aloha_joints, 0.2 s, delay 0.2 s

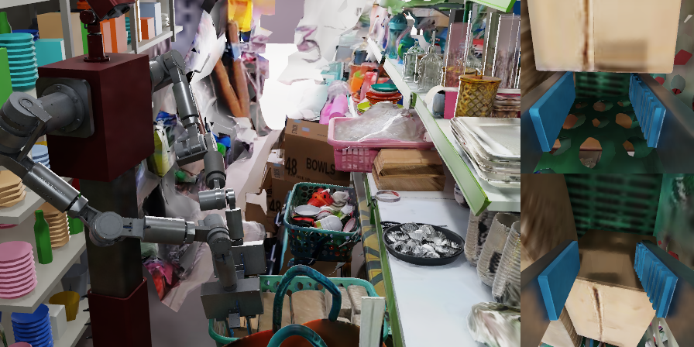R joints 140 -99 39 33 45 -65 -75, 426 -155 -126, 7 26 -96, -96 -25 -13, 41. L joints -118 -115 161 -35 -14 54 9, 388 -6 -130, 19 -19 -96, -96 -25 -14, 41. Torso joints 360. Base. Camera 859 -1404 792, -27 90 -34, 96 29 0
[-2.052, -2.012, 2.806, -0.608, -0.238, 0.940, 0.158, 0.56, 2.445, -1.724, 0.673, 0.574, 0.784, -1.139, -1.308, 0.56, 0.360, 0.000, 0.000, 0.000]

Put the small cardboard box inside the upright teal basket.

[-2.006, -1.994, 2.714, -0.703, -0.152, 0.986, 0.198, 0.54, 2.451, -1.710, 0.661, 0.572, 0.824, -1.126, -1.332, 0.54, 0.360, 0.000, 0.000, 0.000]
